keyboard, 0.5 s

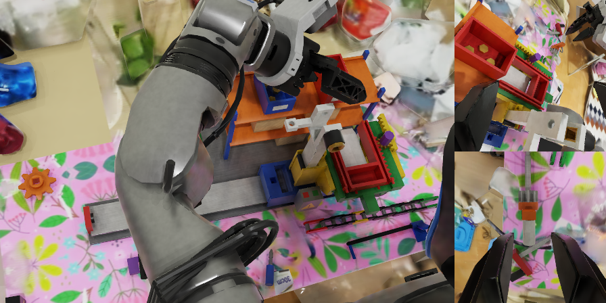R 458 631 284, -12 99 -5, -39 0 92, 31. L 176 505 349, 81 59 7, 48 -57 -67, 80. Camera 715, 9 89 45, 100 -10 0

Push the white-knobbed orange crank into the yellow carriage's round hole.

R> a2 f17 s3
